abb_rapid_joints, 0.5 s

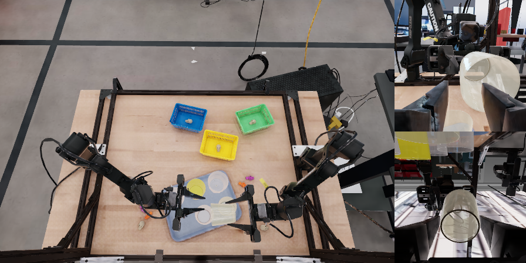R joints 49 100 34 67 46 0, -225 -98 192, -5 100 3, -100 -5 -1, 62. L joints -32 109 47 66 -29 1, -193 -2 202, -6 -100 5, -100 6 1, 26. Camera -302 16 1030, 41 0 -91, 0 -100 1
T_ROB_R: MoveAbsJ [48.8,100.4,34.0,67.4,46.3,-0.4], vmax, fine, tool0;
T_ROB_R: g_MoveTo 62.3;
T_ROB_L: MoveAbsJ [-32.0,108.9,47.1,65.5,-28.9,1.1], vmax, fine, tool0;
T_ROB_L: g_MoveTo 25.8;

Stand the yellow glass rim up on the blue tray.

T_ROB_R: MoveAbsJ [48.3,104.4,34.9,75.2,46.8,-2.7], vmax, fine, tool0;
T_ROB_R: g_MoveTo 21.1;
T_ROB_L: g_MoveTo 26.6;
